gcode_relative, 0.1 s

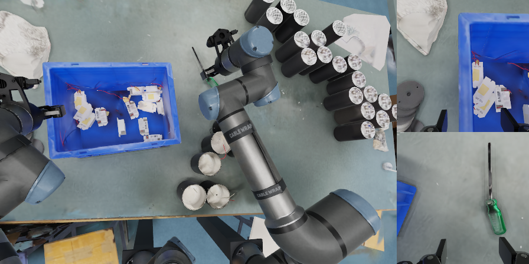R 780 -1 212, 15 8 -99, 48 -88 0, 63. L 585 525 263, 37 6 -93, 17 -98 0, 64. Camera 440 221 935, 14 -23 -96, 1 -97 23

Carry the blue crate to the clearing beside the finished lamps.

T1 G91 G1 X-16.3 Y19.4 Z5.9 A0.4 B-1.5 C-2.3 S64.0
T2 G91 G1 X0.0 Y0.0 Z0.0 A0.0 B0.0 C0.0 S64.0
